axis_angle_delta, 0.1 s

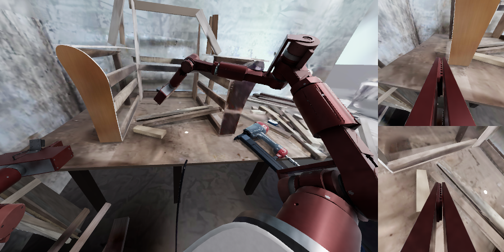R 753 -309 234, 66 18 -73, 49 -84 23, 0. L 658 154 172, 92 -31 -25, -32 -95 0, 0. Base. Head -36 33. Camera 86 -31 508, 67 -52 -53, -58 -81 6

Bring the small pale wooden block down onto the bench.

right position: 0.1 0.0 -0.9; rotation: 0.32 0.95 0.02 0.7; gripper: 4.2
left rotation: -0.29 0.45 0.85 0.1
base: 0.0 0.0 0.0
head: 0.0 -0.1
